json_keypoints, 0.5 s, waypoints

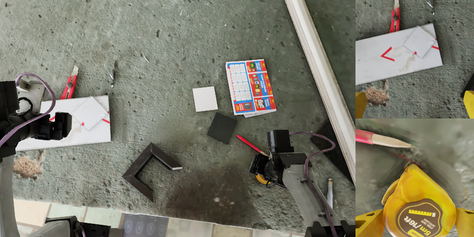R 264 -275 34, 8 -4 -100, -29 -96 1, 66. L 278 359 303, 47 2 -88, 2 -100 -1, 94. Camera 59 -7 1053, 33 4 -94, 13 -99 0
{"right": {"points": [254.8, -270.1, 154.0, 276.7, -233.6, 33.9, 252.2, -315.5, 35.0]}, "left": {"points": [221.6, 357.0, 409.0, 279.5, 302.2, 302.6, 277.3, 416.6, 304.1]}}

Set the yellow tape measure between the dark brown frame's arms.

{"right": {"points": [256.0, -260.9, 203.7, 276.6, -230.1, 83.8, 255.7, -300.7, 84.7]}}
